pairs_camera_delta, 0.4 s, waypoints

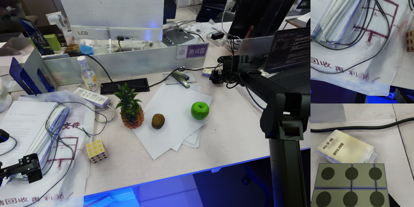R 345 -148 862, -11 -17 98, 99 -9 10, 57. L -349 183 394, -15 30 94, 93 -27 24, 87. Camera 603, 0 -65 -76

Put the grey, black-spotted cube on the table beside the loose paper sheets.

R: position x=-1 y=-21 z=-23 rotation rx=+1.5 ry=+0.2 rz=-0.1 grip=-12 | L: position x=+0 y=+0 z=+0 rotation rx=-0.1 ry=+0.0 rz=+0.0 grip=+1
